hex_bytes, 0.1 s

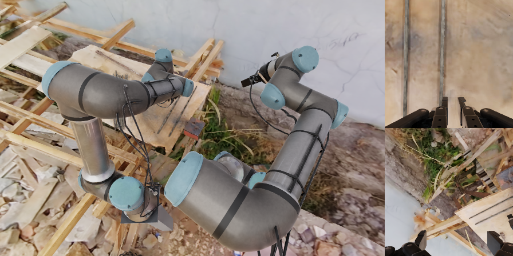R 238 662 625, -26 82 52, -90 0 -45, 87. L -145 921 733, -1 100 -1, -93 0 38, 18. Camera 965, -2 86 51, 100 2 0

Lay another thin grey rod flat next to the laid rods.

80080080080080080000278F93480D7F78087A1CD1
